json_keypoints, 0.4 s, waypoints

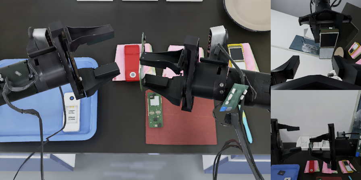R 226 -23 397, 28 94 -17, 30 9 95, 41. L 250 47 418, 38 -92 -6, -28 -5 -96, 71. Camera 5 -2 854, 38 1 -93, 0 -100 -1
{"right": {"points": [192.4, -135.9, 418.2, 216.8, -25.2, 368.4, 235.3, -20.0, 426.1]}, "left": {"points": [205.3, 157.9, 425.3, 237.5, 44.5, 374.7, 263.4, 49.5, 461.8]}}

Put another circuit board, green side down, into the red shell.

{"right": {"points": [185.3, -138.0, 436.2, 213.2, -22.3, 417.9, 219.0, -22.4, 437.1]}, "left": {"points": [203.6, 158.8, 426.1, 235.9, 45.5, 374.7, 261.5, 50.3, 463.4]}}
